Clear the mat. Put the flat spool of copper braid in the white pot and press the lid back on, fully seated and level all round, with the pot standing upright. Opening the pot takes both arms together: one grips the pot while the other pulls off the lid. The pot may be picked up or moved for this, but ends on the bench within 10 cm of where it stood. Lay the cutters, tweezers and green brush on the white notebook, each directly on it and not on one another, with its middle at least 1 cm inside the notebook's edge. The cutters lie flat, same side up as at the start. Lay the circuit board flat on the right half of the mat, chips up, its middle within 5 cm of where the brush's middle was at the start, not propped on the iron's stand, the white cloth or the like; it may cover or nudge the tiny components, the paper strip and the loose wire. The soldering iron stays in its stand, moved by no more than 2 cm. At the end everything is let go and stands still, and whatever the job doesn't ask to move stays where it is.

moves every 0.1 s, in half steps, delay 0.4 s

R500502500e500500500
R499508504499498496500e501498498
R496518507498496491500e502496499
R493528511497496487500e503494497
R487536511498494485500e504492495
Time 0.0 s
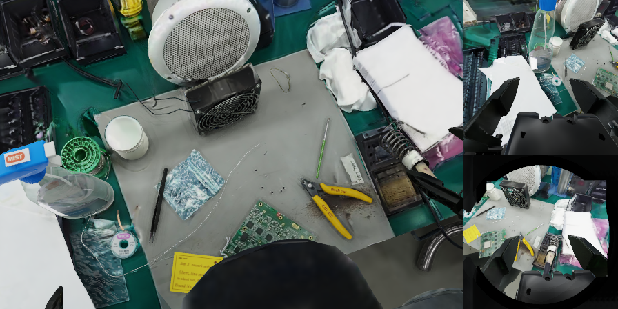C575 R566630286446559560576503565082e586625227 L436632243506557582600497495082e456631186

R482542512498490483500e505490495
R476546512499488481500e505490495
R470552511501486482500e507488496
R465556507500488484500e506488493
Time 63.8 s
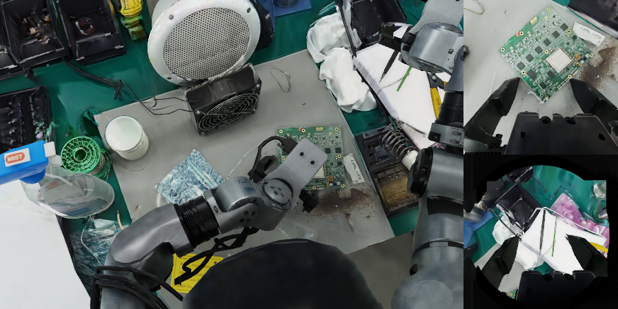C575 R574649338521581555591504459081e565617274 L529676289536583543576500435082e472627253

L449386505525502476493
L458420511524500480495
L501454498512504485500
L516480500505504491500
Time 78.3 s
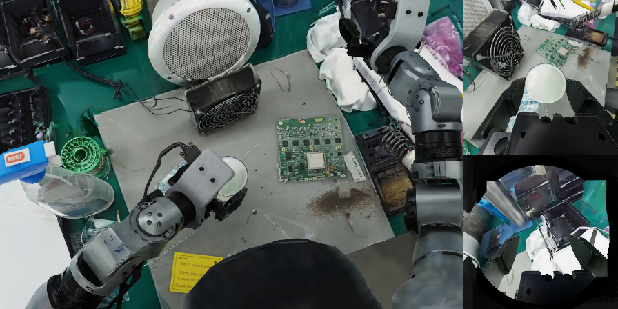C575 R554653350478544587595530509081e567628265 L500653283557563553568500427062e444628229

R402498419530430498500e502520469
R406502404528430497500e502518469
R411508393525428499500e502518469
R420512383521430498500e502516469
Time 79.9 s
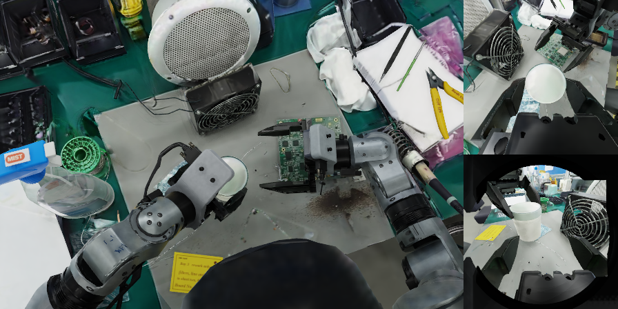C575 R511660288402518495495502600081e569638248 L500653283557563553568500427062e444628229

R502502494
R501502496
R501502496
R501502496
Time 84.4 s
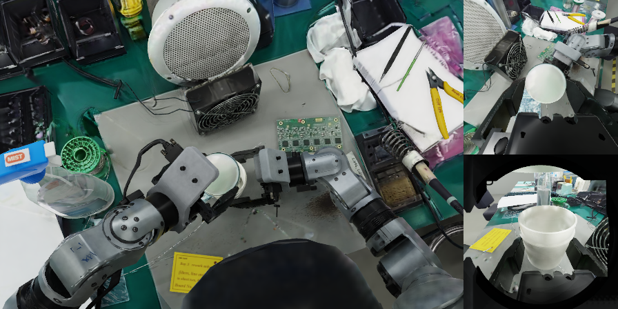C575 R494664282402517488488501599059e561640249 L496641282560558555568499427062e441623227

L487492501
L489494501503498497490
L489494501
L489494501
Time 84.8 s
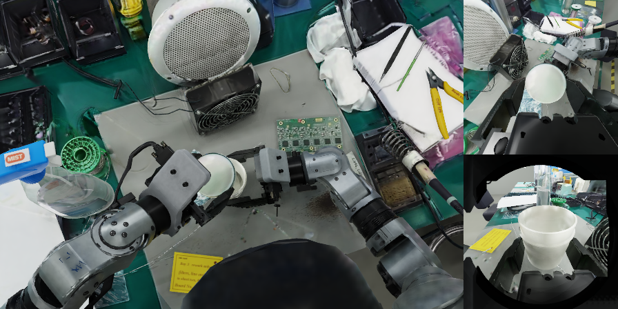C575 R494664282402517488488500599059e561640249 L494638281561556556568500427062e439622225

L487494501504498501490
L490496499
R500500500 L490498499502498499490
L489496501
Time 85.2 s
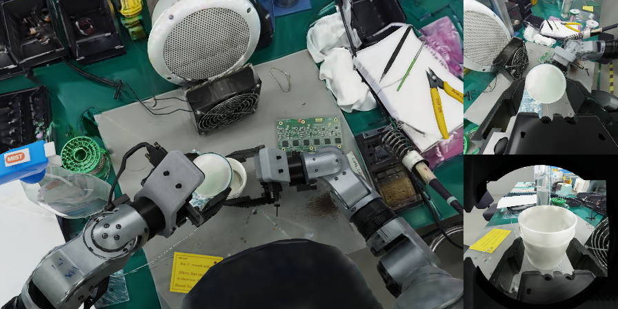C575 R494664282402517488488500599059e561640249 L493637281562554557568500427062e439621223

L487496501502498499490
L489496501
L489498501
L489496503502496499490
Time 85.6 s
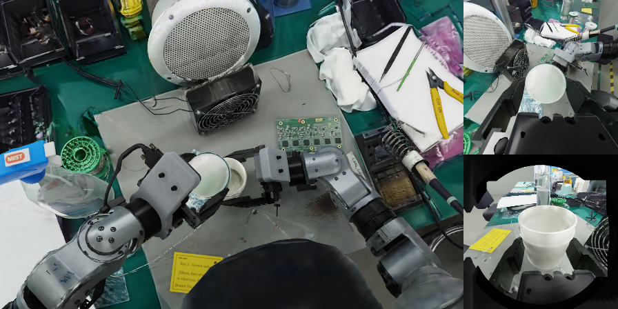C575 R494664282402517488488500599059e561640249 L493636280563552557568499426062e438621222

L487498501
L491500502e495490488
L491500504e495488495
L496504501
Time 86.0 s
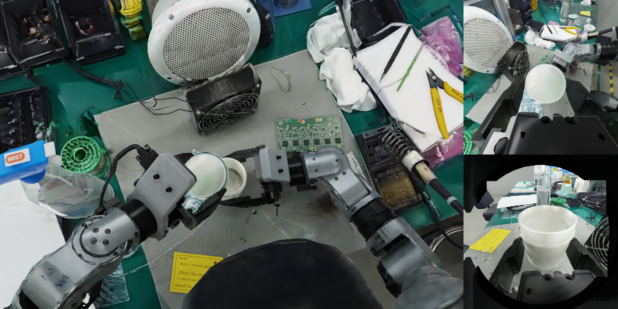C575 R494664282402517488488500599059e561640249 L492635280564551558567499426062e438620220

L498506499
L496506499
L496506499
L498504501
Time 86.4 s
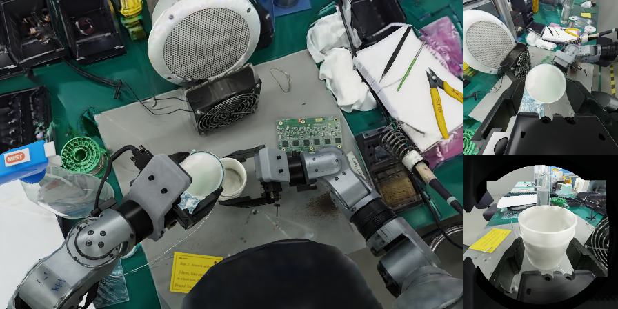C575 R494664282402517488488500599059e561640249 L491634280564550559568500427062e437619219

hold
hold
hold
hold
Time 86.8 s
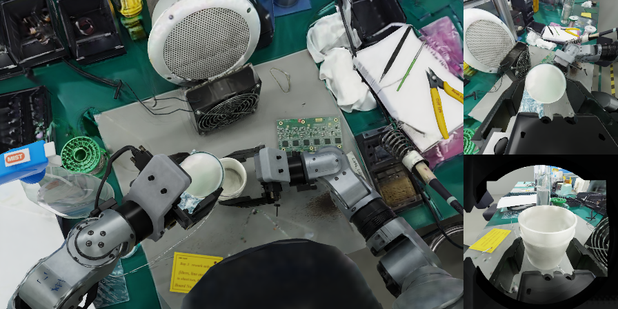C575 R494664282402517488488500599059e561640249 L491634280563550559568499427062e437619219

L497502503e501502498
L490512508501496498490e503506490
L475528516501490496490e503514480
L462548519501486496490e506520471
L452564516501486498490e510522463
L449580505501490504490e511522459
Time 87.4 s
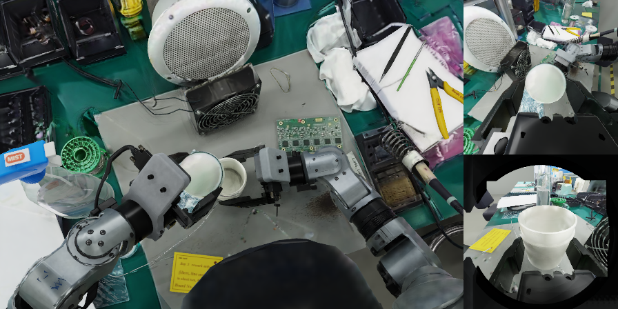C575 R494664282402517488488501599059e561640249 L490635281563550559569498428062e437620218

L449592488499494510490e514520456
L455600469498500516490e515516454
L463600453495508519490e514512456
L475590446493512519490e512508462
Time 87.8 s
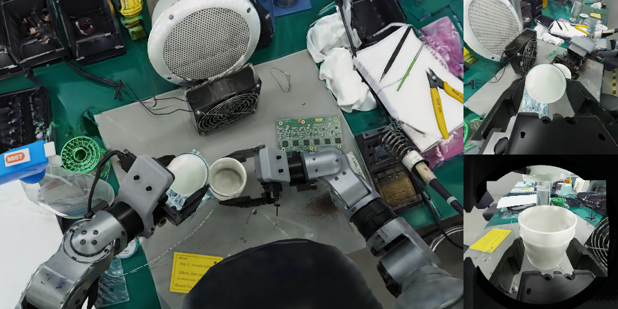C575 R494664282402517488488501599059e561640249 L483646282559550563575495434062e439623212

L486572446491514516490e510506470
L495548459495512511490e508504479
L499522479498508506490e505502489
L503508490
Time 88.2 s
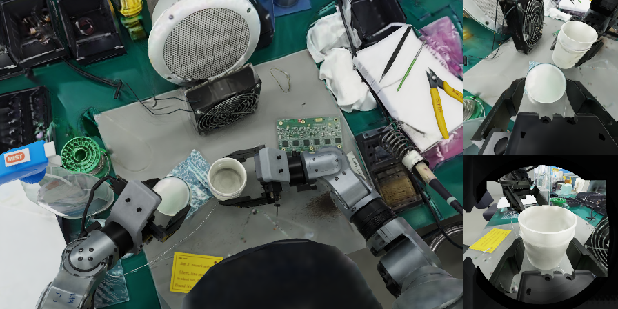C575 R494664282402517488488500599059e561640249 L476664275555558560575498433062e441625204

L504502495
L504502495
L504502495
L504502495
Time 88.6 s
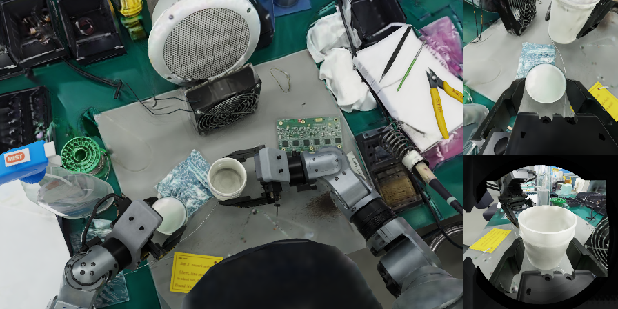C575 R494664282402517488488500599059e561640249 L475670271555562556572500430062e442626201

L504502495
L503500497
hold
hold
hold
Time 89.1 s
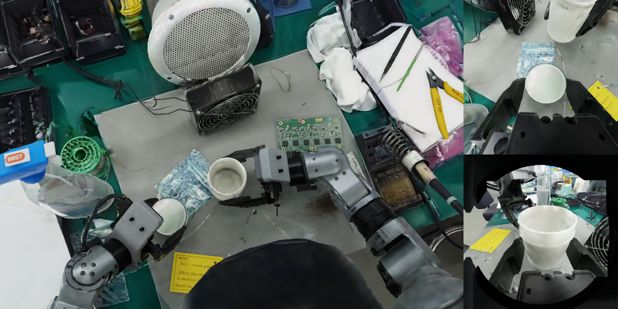C575 R494664282402517488488500599059e561640249 L475670270555562556571500430062e442626201

hold
L500512500
L500524500
L498532499
L498526501
L498520501
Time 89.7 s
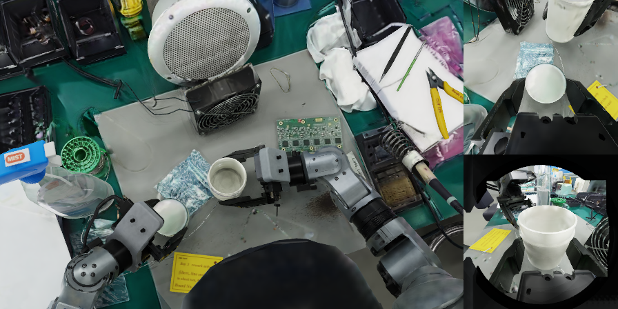C575 R494664282402517488488500599059e561640249 L475670270555562556571500430062e443626201

L500516500
L500510500
L499504502
L499502502500500500514
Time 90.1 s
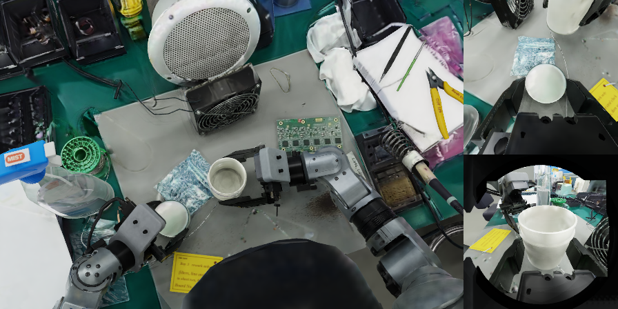C575 R494664282402517488488500599059e561640249 L475675270555562556571500430062e444628201

L499500502500500500514
L500500500500500500511
hold
hold
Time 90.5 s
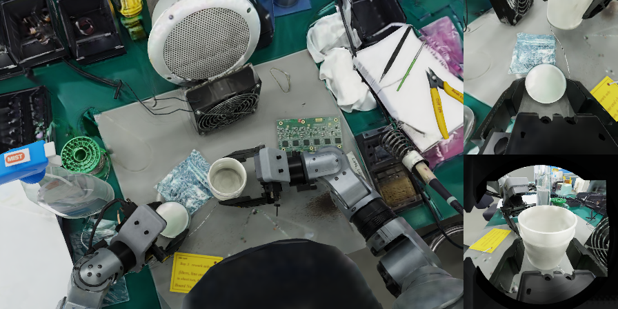C575 R494664282402517488488500599059e561640249 L475676270555562556571500430062e444629201

hold
hold
R500500500501500488490 L499492502
R500500500502500476490 L499486502
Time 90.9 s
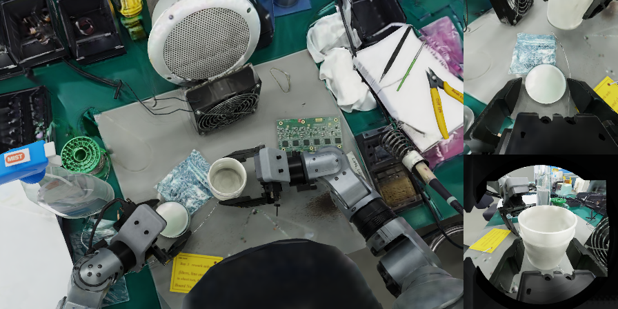C575 R494664282402517488488500599059e562640249 L475676270555562556571500430074e444629201

R501502498503500472490 L499482502
R498506493502500471490 L499480502
R500506494503500474490 L498480501
R501506496503500474490 L498482501
R501504498502500478490 L498484501
R500504500503500480490 L498486501
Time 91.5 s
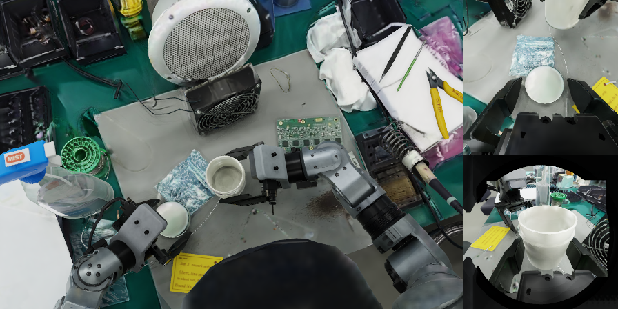C575 R494663282405530489488501599059e564639250 L475674270556562555570500429074e443628201

R502504501503500482490 L498488501
R502504501503500482490 L498488501
R502504501502500484490 L498488499
R502504501504500485490 L498490499
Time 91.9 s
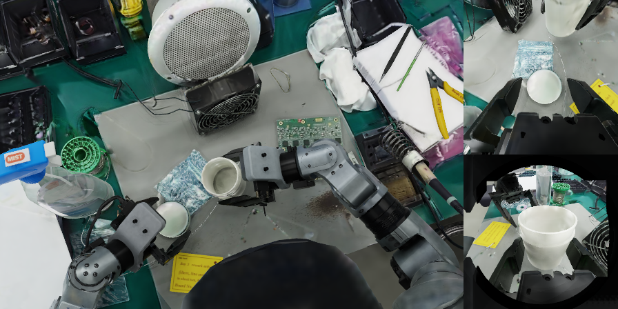C575 R494663282410542489488501599059e565638252 L475671270556562555570500429074e443626201

R503504503504500485490 L498490499
R501504502503500488490 L498492501
R503504503503500488490 L498492501
R503504503503500488490 L498492501
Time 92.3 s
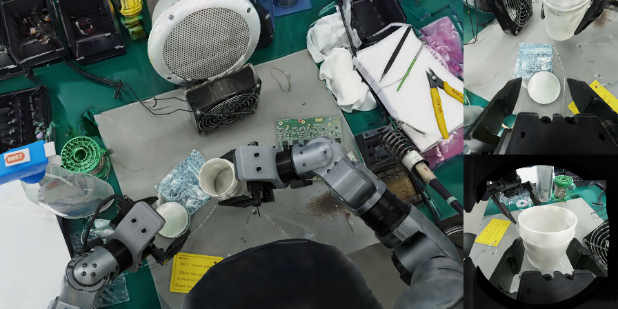C575 R494663281414550488488502599059e565637253 L475669270556562555570500429074e442625201

R503502503504500486490 L498490501
R503502503504502486490 L498490501
R503504503504502486490 L498490501
R503504505504500486490 L496490501
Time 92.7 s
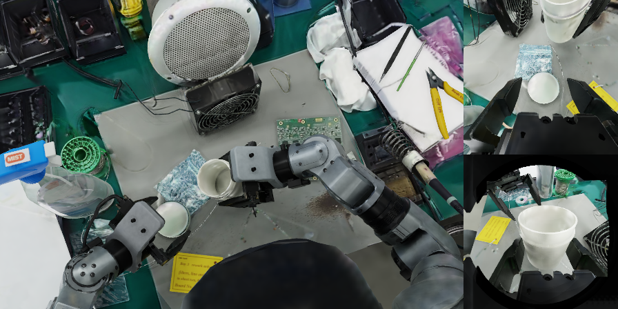C575 R494663281417555488487502599059e565636255 L475668270556562555570500429074e442625201

R503504505504500485490 L496490501
R503504505503502488490 L498494499
R503504503504502493490
R503502505
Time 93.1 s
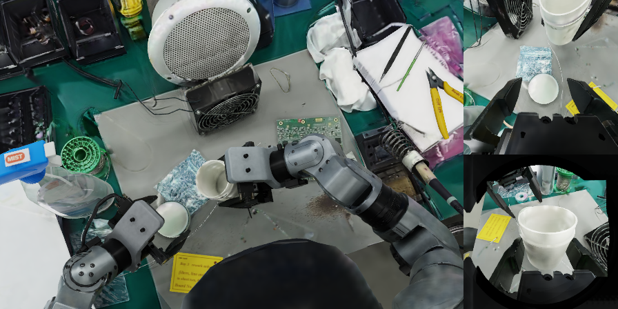C575 R494663281421560489487502599059e565636257 L475667270556562555570500429074e441624201

R503500505
R502502507 L496498501
R502502507
R502502507
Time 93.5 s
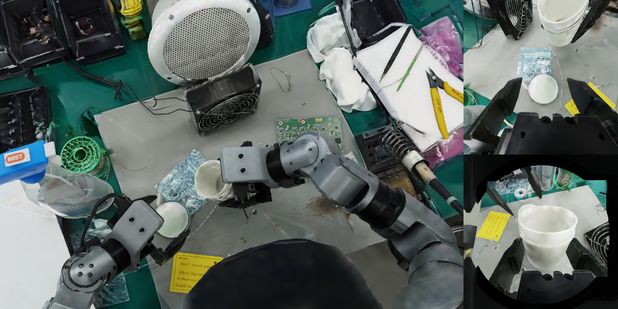C575 R494663281424564489487502599059e564635258 L475666270556562555570500429074e441624201

R501502504
hold
hold
hold
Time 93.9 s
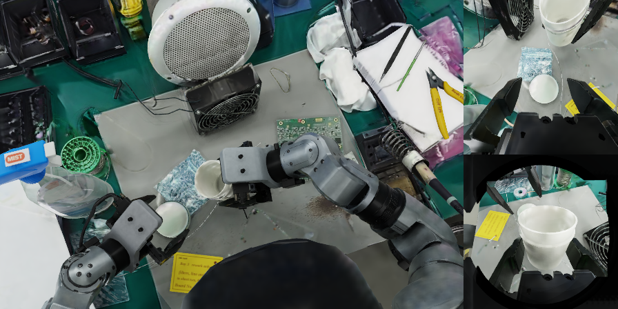C575 R495663281424564490488501599059e564635258 L475666270556562556571500429074e441624201

hold
L494502498501496498500e504502495
L477504492501486496500e513506475
L448508484504472493500e526510451
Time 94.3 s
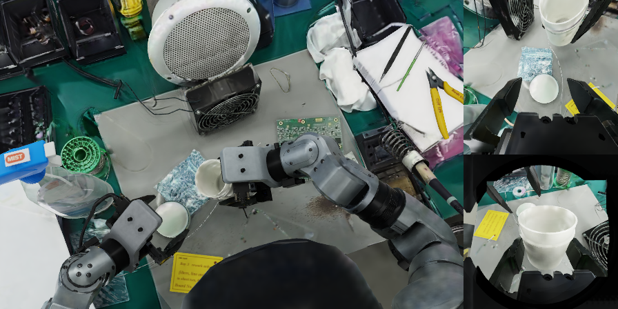C575 R495664282424565490488501599059e564635258 L475666270556562556571500430074e442624200

L419510472505460497500e537508431
L397510460505456505500e543498427
L397506451503460511500e541490434
L421502462503472511500e529490454
L457498482502486509500e514494479
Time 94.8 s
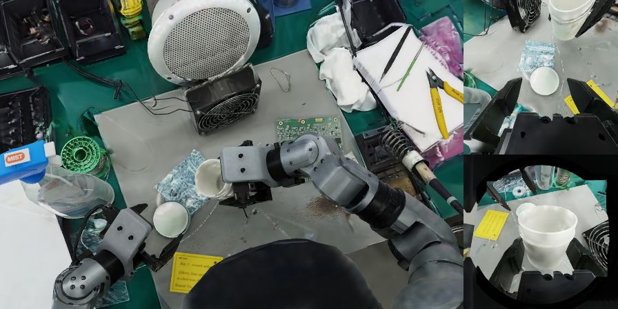C575 R495664282424565490488501599059e564635258 L468669265550560563581494441074e445624193

L482496497503496505500
L496500499
hold
L501504496
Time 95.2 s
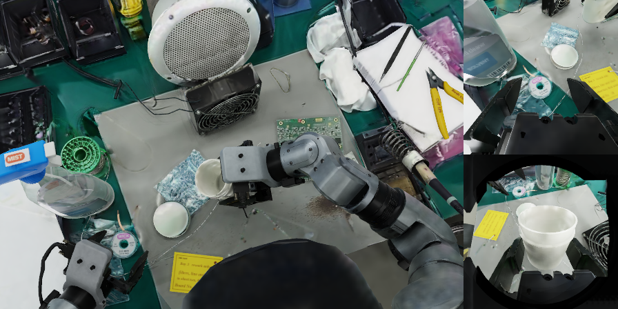C575 R495664282424565490488501599059e564635258 L455670259534561571591499458074e450623184

L501504496
L501502496
hold
hold
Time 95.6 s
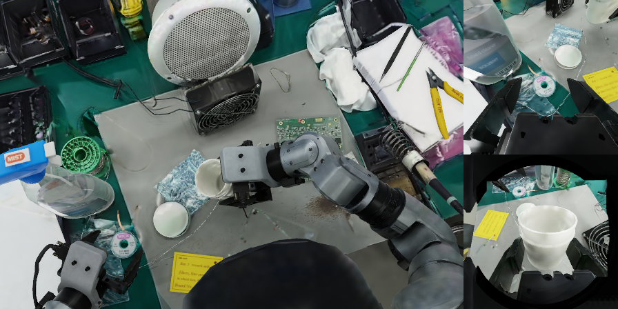C575 R495664282424565490488501599059e564635258 L454669259533561572591500458074e451623184

hold
hold
L500512500500500500485
L500524500500500500485
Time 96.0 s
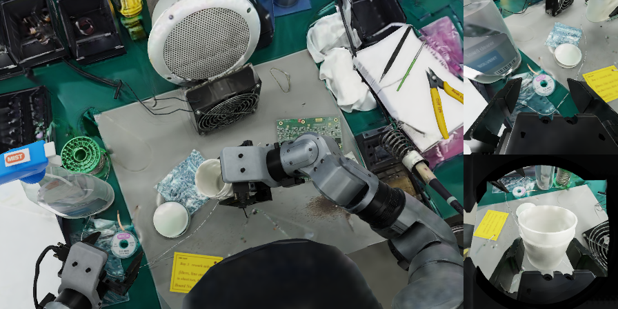C575 R495664282424565490488501599059e564635258 L454669258533562572591500458074e451624184

L500532500500500500491
L502528499
L502526499
L504522499
L504518499
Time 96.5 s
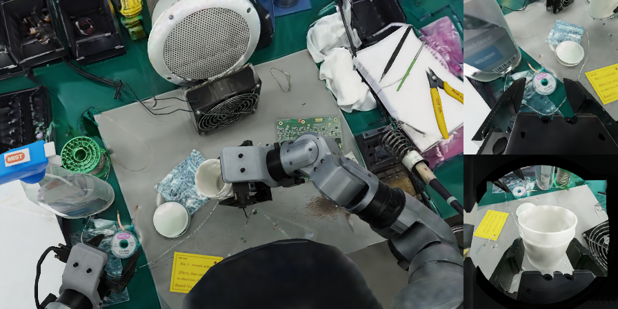C575 R495664282424565490488501599059e564635258 L454672258532561572591500459060e452625184

L504510499
L502506499
L502506499496502499460
L502506499496502499460
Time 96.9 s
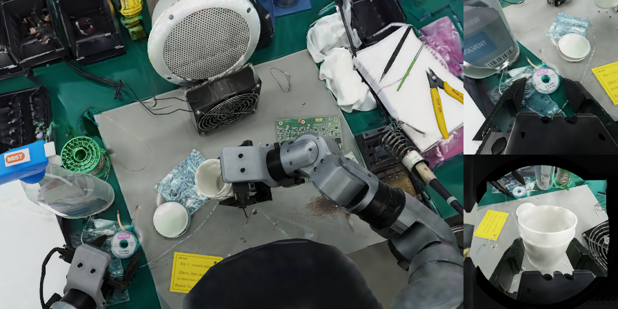C575 R495664282424565490488501599059e564635258 L454676258532561572591500459060e452627185

L503506497496500499460
L503506497498500499460
L503504497498500499460
L502504499498500499460
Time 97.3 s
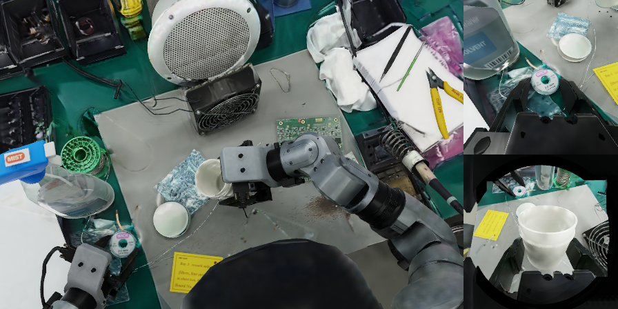C575 R495664282424565490488501599059e564635258 L454676259533561572591501458045e452627185

L502470499
L502436499
L510402470501516498490
L518384451507532498490
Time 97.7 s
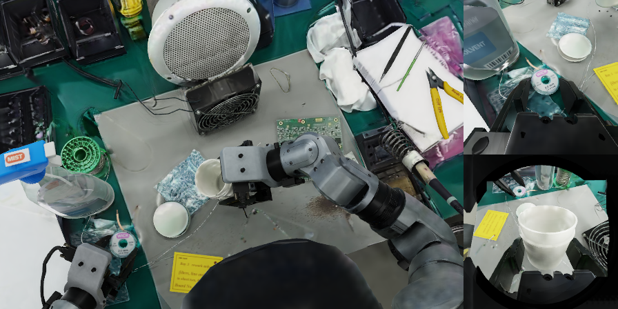C575 R495664282424565490488501599059e564635258 L454676259533561572591501458045e452626185

L514418462507526498490
L504446499512514501490
L499476512510504501490
L498486508506500502490
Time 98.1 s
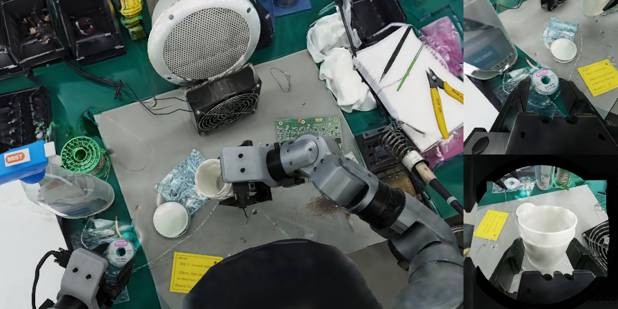C575 R495664282424565490488501599059e564635258 L456666251539565565587497451045e451619181

L498490506
L496492505
L497494503
L498496501
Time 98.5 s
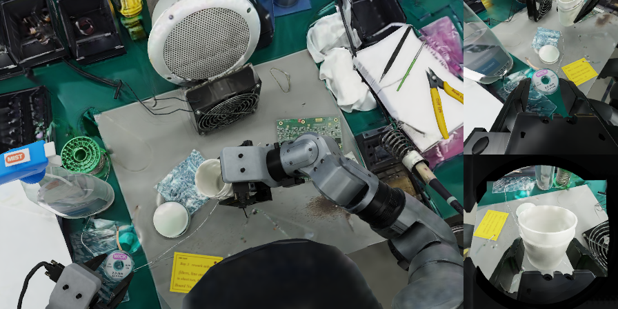C575 R495664282424565490488501599059e564635258 L457660250543563565584499445045e451614178

hold
hold
hold
L501500502502502501490e499502502
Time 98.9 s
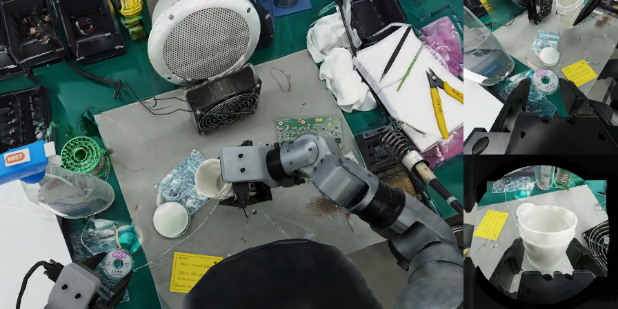C575 R495664282424565490488501599059e564635258 L457659250543562566584500446045e451614178

L502498509505506505490e497504503
L501496519509510511490e495510509
L501496525515516521490e492514512
L503492534521520529490e491516516
L507488541526524534490e490518520
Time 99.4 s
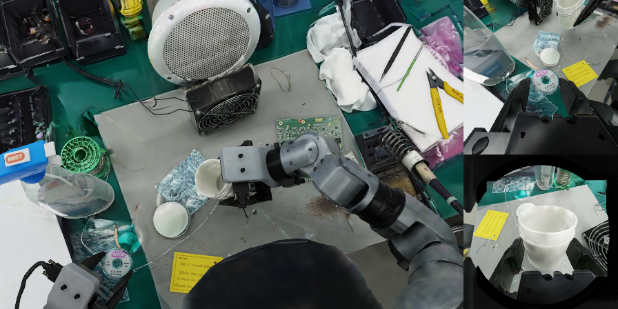C575 R495664282424565490488501599059e564635258 L457658251543561567584501445045e451614179

L514480549531530539490e487520524
L521474553535534545490e486522527
L527470555540538550490e485522531
L535466555544542553490e484522535
